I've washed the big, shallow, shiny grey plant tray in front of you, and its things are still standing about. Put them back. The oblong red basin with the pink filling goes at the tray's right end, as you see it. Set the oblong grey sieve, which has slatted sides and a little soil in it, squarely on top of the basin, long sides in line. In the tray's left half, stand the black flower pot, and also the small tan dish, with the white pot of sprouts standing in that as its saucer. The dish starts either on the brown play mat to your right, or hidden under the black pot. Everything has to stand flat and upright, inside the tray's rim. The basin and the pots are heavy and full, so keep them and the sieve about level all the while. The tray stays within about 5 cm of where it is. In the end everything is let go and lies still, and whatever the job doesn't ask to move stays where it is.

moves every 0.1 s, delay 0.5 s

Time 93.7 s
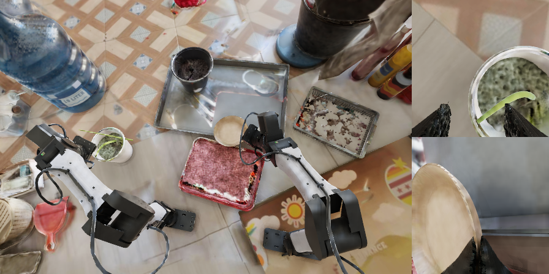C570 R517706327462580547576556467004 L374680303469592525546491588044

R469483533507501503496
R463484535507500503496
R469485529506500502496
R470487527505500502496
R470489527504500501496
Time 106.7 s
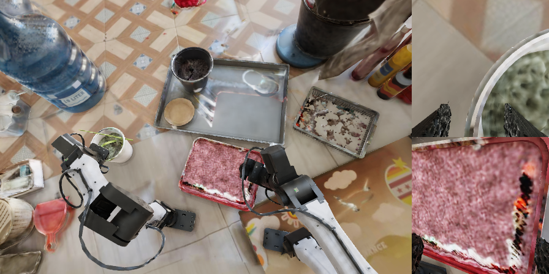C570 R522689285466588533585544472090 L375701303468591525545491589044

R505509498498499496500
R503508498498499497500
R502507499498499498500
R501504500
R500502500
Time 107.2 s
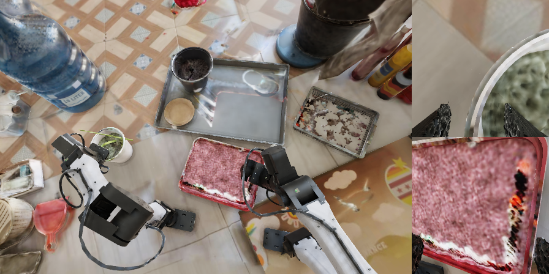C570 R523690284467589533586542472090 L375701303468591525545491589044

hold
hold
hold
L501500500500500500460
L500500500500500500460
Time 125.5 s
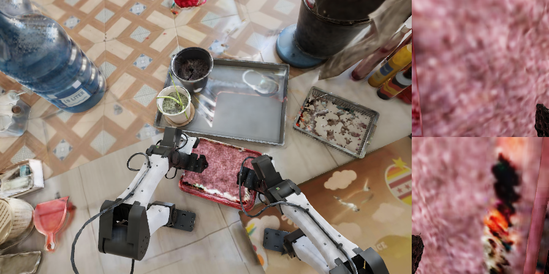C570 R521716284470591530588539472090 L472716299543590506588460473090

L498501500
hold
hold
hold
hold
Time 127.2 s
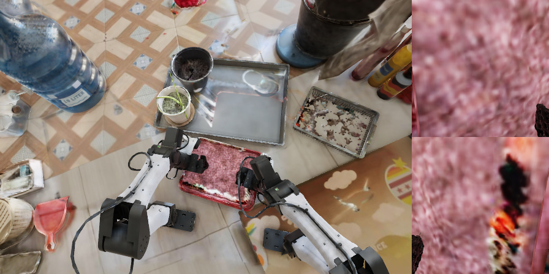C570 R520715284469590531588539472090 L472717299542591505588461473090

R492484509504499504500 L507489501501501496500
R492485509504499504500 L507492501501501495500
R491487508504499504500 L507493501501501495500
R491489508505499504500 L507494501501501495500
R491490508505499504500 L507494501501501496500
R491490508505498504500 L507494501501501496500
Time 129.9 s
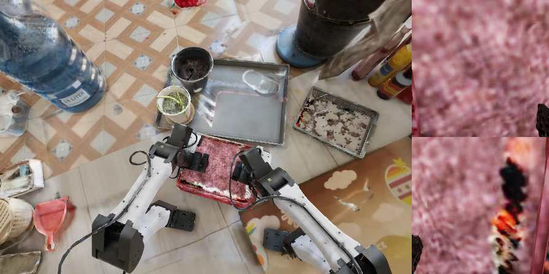C570 R520704285484595526592524470092 L472705299526596511593479471092

R461465527515495518500 L527483504504506486500
R461465527515495518500 L528483505504506486500
R461465527515495518500 L528483505504506486500
R461465527515495518500 L528483505504506486500
R461465527515495518500 L528483505504506486500
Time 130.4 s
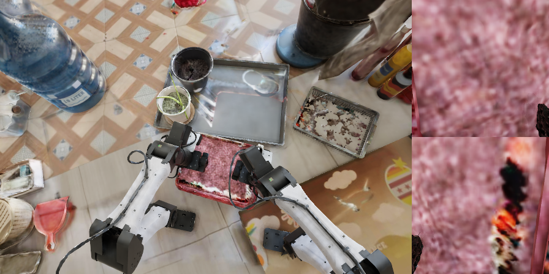C570 R520701285484595526593523470092 L472702299526596511593479471093

R462466529514493519500 L536481508504507483500
R463467531514491519500 L544478511503508480500
R468468536513491518500 L549480516503507481500
R472470540512490518500 L553482521502507481500
R474474543511489518500 L555484524502506481500
R474478544510488517500 L556485527503505481500
R473480544510488517500 L556484528504505481500
R474481543509488517500 L557482528505505481500
R473481541509487517500 L558480529506505481500
R474481540508487518500 L559479530507506481500
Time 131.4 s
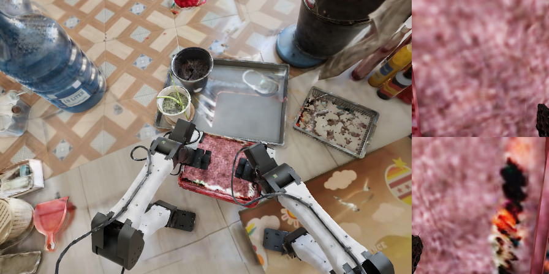C570 R524700288484596525593523470092 L476701302526596509593477472093

R473481538508487518500 L560478531508506481500
R473482536508487519500 L561478531508507480500
R472483534507486519500 L561478532509507480500
R471484533506486519500 L562477532509507481500
R470485532505486519500 L562477533509507481500
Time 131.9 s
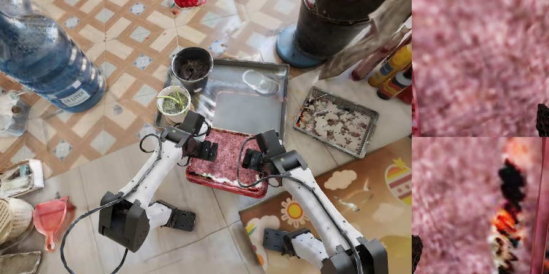C570 R530700296485596523594521472092 L482702308526596507594477476093

R469486531505486519500 L562476533510507481500
R468487529504486520500 L562477533510508481500
R466488527503486520500 L562477533510508481500
R466488526503486520500 L563477533510508481500
R465489525502486520500 L562477533510508481500
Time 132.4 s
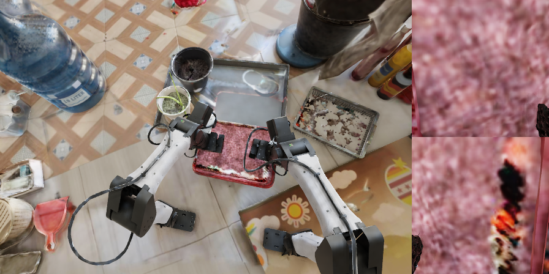C570 R537699305485596523594521474092 L488701315526596508595476478093

R464490523501486520500 L561477533510508481500
R463491522500486520500 L560477533510508481500
R461492521500486520500 L558477534510508482500
R460492519499486521500 L557477534510508482500
R459493518499487521500 L555477534510508482500
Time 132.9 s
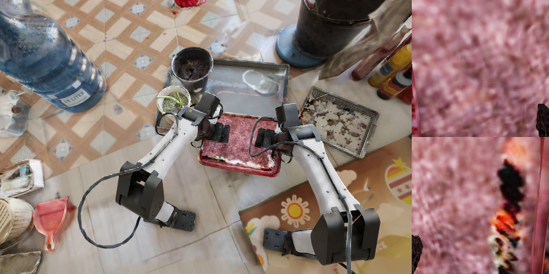C570 R542698315485596524595521476092 L493701324526596509595476480093

R457494517498487521500 L553478533509507482500
R456495517498487521500 L551478534509507483500
R455495516497487521500 L550478534509508483500
R455496515497487521500 L549479534509508483500
R455496514497488520500 L548479534509508484500
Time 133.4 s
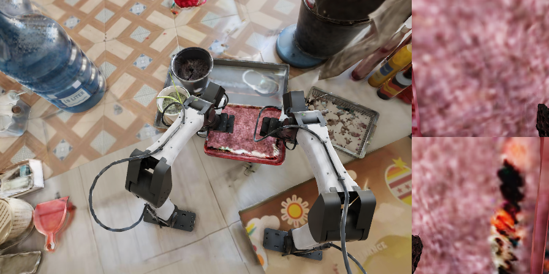C570 R546697325485596525595520478092 L497700333526596511595476482093

R453497512496488520500 L549479533509509484500
R453497511495488519500 L549480532509510484500
R452498510495488519500 L550481532509510484500
R451498508494488519500 L550481531509511484500
R450499507494488519500 L551481530508511484500
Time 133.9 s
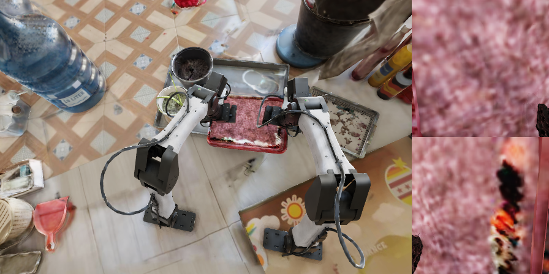C570 R549697336483595526595522480092 L499700343526596512596476485093

R449499507494488519500 L552482529508512484500
R448500506494488519500 L552483528508512484500
R448501506494487519500 L553484527508512484500
R447507503494487519500 L553490523508512484500
R446512499494487519500 L553495519509512484500
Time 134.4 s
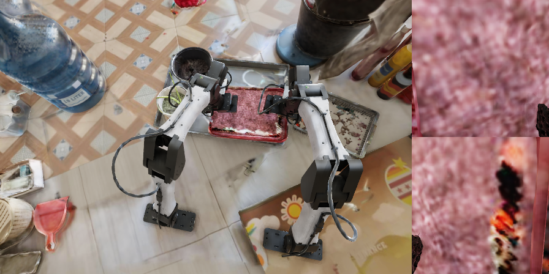C570 R550696347483595527595523480092 L500699353526596513596476485093

R446514495494487518500 L552497514508512484500
R446514492495488518500 L552497512509512483500
R446512492496488518500 L553494512510512483500
R446509492498488518500 L553492513512512482500
R447511492498488518500 L553494513512512482500
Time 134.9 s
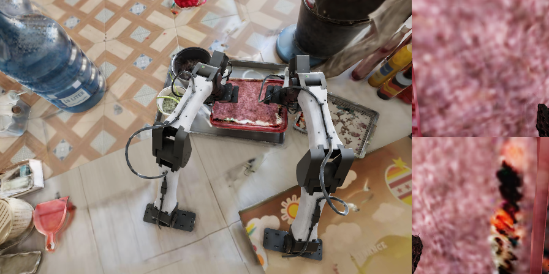C570 R551697355483595528595523481092 L502700362526596514596476485093

R447512491497488518500 L553495512511512483500
R446512490497488518500 L553494510511512483500
R446513490497488518500 L553495510511512483500
R446513489497488518500 L553495510511512483500
R446510489497488518500 L552492510511512483500
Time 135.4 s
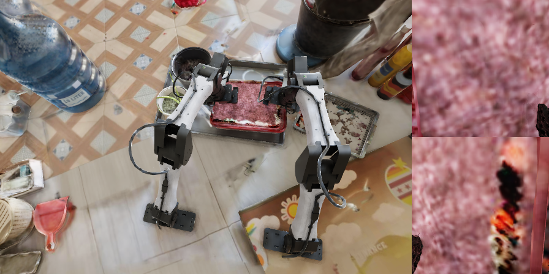C570 R551701356482595526595523481092 L501704362525596512596476486093

R446507489497488518500 L553489510511512483500
R447505490497488517500 L553488510511512483500
R447505489497488517500 L553488510511512483500
R446505489497488517500 L553488510511512483500
R446505489497488517500 L553488510511512483500
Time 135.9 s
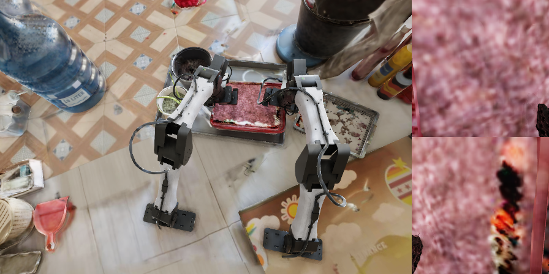C570 R551704356482595526595523481092 L501707362525596512596476486093

R447505489497488517500 L553488510511512483500
R446505489497488517500 L553488510511512483500
R447511488496488517500 L550492512511512484500
R448518487496488516500 L547497515511512485500
R447524488496489516500 L547502515511513485500
R447527489497490516500 L547505515510513485500
R447526489497490515500 L546506514511513484500
R447523490498490515500 L546504513511512484500
R447517491498490515500 L546499512511511484500
R447515491498490515500 L546497512511511484500
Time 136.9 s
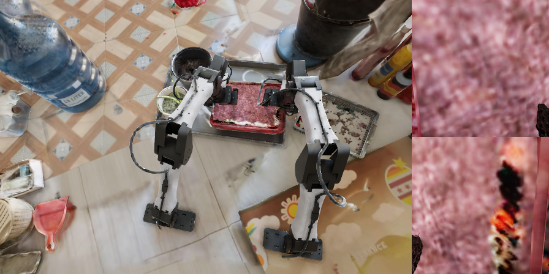C570 R551706356482595526595524481092 L501708363525596512596477485093

R448516490497490515500 L546497512511510484500
R448518488496490515500 L546499510510511484500
R448518487496490515500 L546499509510511484500
R448520486495490515500 L546500509510511485500
R447522486495489515500 L546503509510511485500
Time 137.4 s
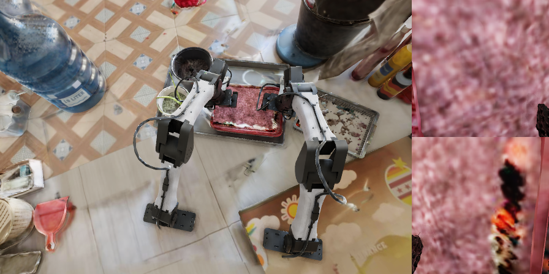C570 R551712356482594527595524481092 L501714364526596512596477483093

R447523486495489515500 L546504509509511484500
R447523486495490515500 L546504508509510485500
R448523486495490515500 L546503508509510485500
R448523486495490515500 L546503508509510485500
R448523485495489515500 L546502507509510485500
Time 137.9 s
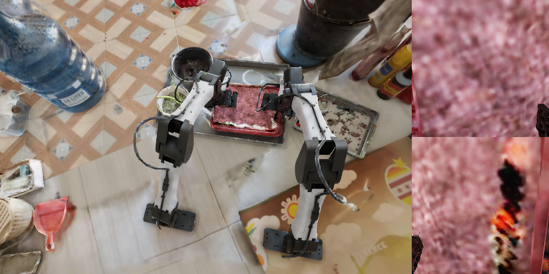C570 R551713357482594528595524481092 L501715364526596513596476482092

R448523485495489515500 L545502507509510485500
R448522485495489515500 L546502507509510485500
R448522485495489515500 L545502507509510485500
R448522485495489515500 L545502507508511486500
R461516488496492511500 L533501506506508489500
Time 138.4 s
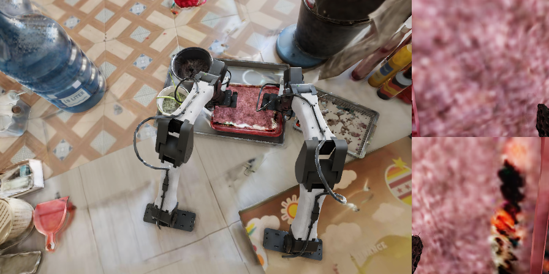C570 R551713357481594528595524481092 L502715364526596513595476482092

R475510491497494507500 L521499505504505492500
R476509492497494507500 L520499505504505493500
R488503495499496503500 L509498503502503496500
R502497499500499499500 L497497502500501499500
R503497499 L497496501500500500500
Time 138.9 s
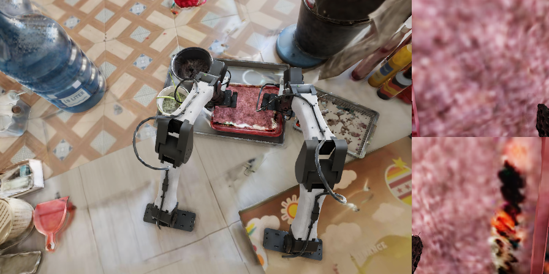C570 R551713357481594529595524481091 L502715364527595514595476482092

R505494498 L494494502
R507495495 L491492504
R507495491498498499500 L491489505503500500500
R507494489498498498500 L491486506506500501500
R507481486500500493500 L491473507511498504500
R507467486503501490500 L491460507517497507500
R521461480504503488500 L488446499521496510500
R539469471502507486500 L486439492524495512500
R555501464494509488493 L479453486520494513500
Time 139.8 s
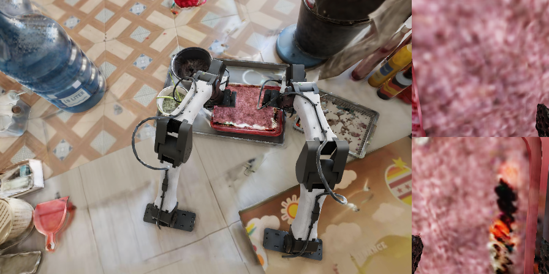C570 R552710360482592534595525482091 L501714364528595512595474483092

R563530460487510490493 L468473485514492513500
R553546465484508492500 L468498496508492512500
R549549464483507493500 L467504495506492512500
R536541467485504494500 L472507499505493511500
R540535465487504494494 L469499491505493511500
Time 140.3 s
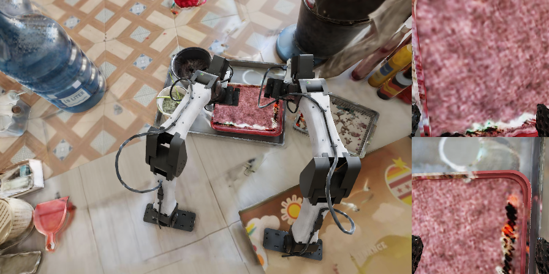C570 R554683361487583554596524486088 L503690357528592528595479476092

R547532463487505495494 L468489486507493511500
R555532460487506496500 L466486477506493512500
R545533463487505497500 L469493482505494512500
R540536462487504498494 L468496481504494512500
R537536461486504499494 L466500480503493513500
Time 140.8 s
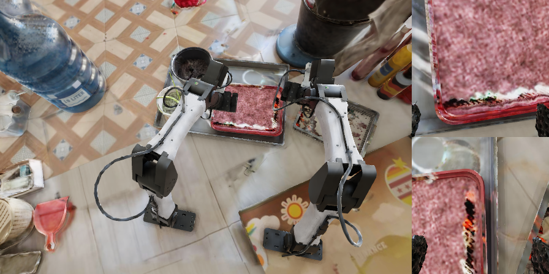C570 R568687357493585552596521479082 L498685350524591532596483477092

R541536459487504500500 L464498474502493514500
R536534462487504500500 L468498482503493513500
R537535461487504500494 L467496481503493512500
R536535461487503501494 L466498479502493513500
R539536459487503502500 L464497474502493514500
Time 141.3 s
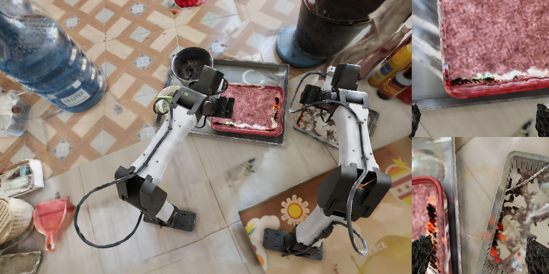C570 R584687353499584554594519473073 L494675339523590537596485476092

R532536460486503502500 L468499482502494513500
R533536460486504502494 L468499482503493513500
R532537460486503503494 L467500482502493514500
R537537459487504503500 L467498478502493514500
R529538462486503504500 L470501487502493513500
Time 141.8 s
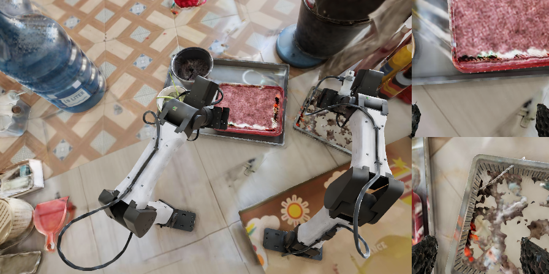C570 R599687348502583556593519468068 L489666327521589539596488476092

R530538463486503504494 L472503493503493513500
R530539465487503505494 L474505499503492512500
R535540464487504505500 L476504499503493512500
R528544465485503506500 L478504503503493511500
R529549464484504507494 L480505507504493511500
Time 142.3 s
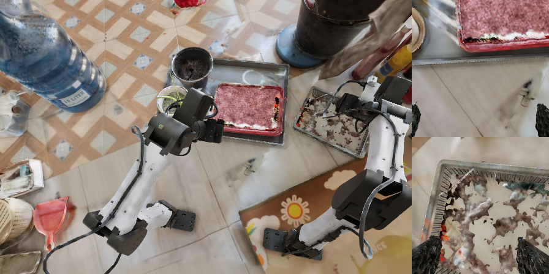C570 R614686342507582556591519462062 L484659315520589541596490474092

R528552464484503509494 L482506511504493510500
R532554462484504510500 L483505513505493510500
R524554462483503510500 L484505514505493509500
R519555462483503511495 L484505514505493509500
R513554465483502512495 L485505513504494509500
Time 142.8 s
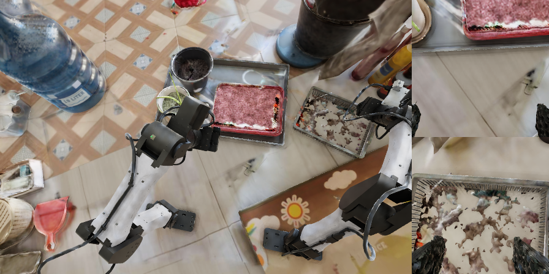C570 R627683338512580559589518459054 L481658310517590539597493475091

R512554467484502512500 L488505512504495508500
R512555466484502512500 L491505510503496506500
R509556465483503512500 L494505508502497504500
R504555468483502513500 L497503506501498502500
R500555470484502513500 L500501505
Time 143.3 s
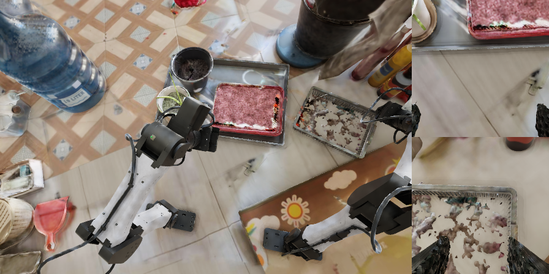C570 R640683334515579560588517455046 L480658311513590541597496477091

R499555470484501513500 L501501504
R500556469484502513500 L501501503
R501556470484502513500
R501556470484502513500
R499555471484502513500
